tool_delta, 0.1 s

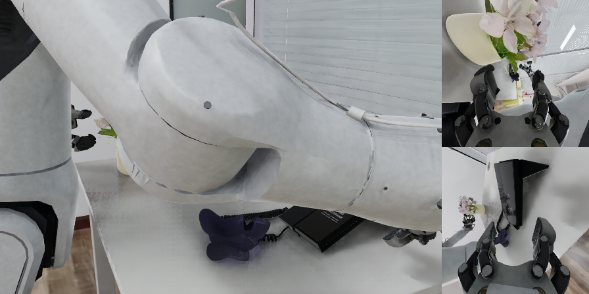R 247 278 587, -10 48 87, 53 77 -36, 73. L -326 263 1012, 100 3 -2, 2 -98 -18, 66. Camera 379, 0 29 96, 100 0 0

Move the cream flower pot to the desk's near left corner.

R500500500500500500502 L503502481501501500504
